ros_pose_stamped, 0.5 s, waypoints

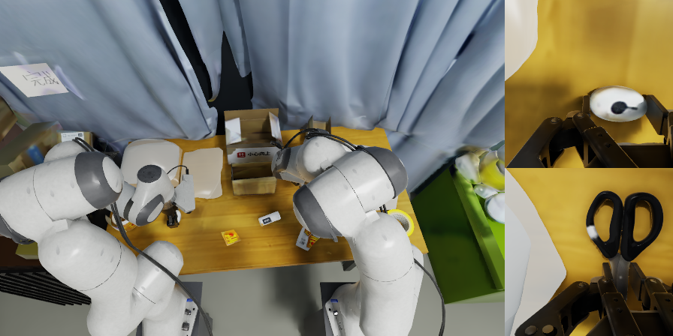R 456 -178 18, 0 0 -100, -21 98 0, 24. L 318 331 12, 0 -1 -100, -99 -16 0, 58. Camera -120 28 1127, 51 0 -86, 1 -100 0
right_pose: {position: {x: 0.4556, y: -0.1777, z: 0.0185}, orientation: {x: -0.106, y: 0.994, z: 0.000, w: 0.002}}
right_gripper: {position: 0.0242}
left_pose: {position: {x: 0.3176, y: 0.3309, z: 0.0121}, orientation: {x: 0.762, y: -0.648, z: 0.002, w: 0.004}}
left_gripper: {position: 0.0582}

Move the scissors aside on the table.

right_pose: {position: {x: 0.4551, y: -0.1787, z: 0.0199}, orientation: {x: -0.106, y: 0.994, z: -0.002, w: -0.001}}
right_gripper: {position: 0.0000}
left_pose: {position: {x: 0.3189, y: 0.3317, z: 0.0131}, orientation: {x: 0.761, y: -0.648, z: -0.003, w: 0.001}}
left_gripper: {position: 0.0187}
